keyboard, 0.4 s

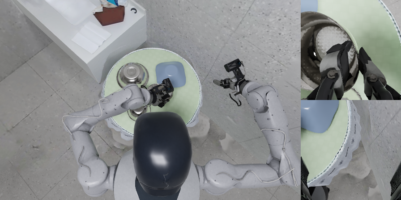R 368 909 441, -36 62 70, 89 0 46, 120. L 78 994 340, 67 72 19, 35 -8 -93, 8. Camera 1142, -1 95 32, 100 1 0

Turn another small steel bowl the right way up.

L> d13 f9 s17 i4 e4 j4 x8
